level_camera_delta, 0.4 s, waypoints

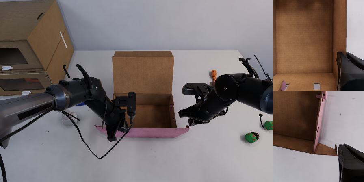R 182 491 286, -17 97 14, 98 15 15, 0. L -48 509 270, 38 92 -2, -2 -2 -100, 2. Camera 575, -1 76 65, 100 1 0

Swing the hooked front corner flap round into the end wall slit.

R488491494497524497500 L500500500500500500498
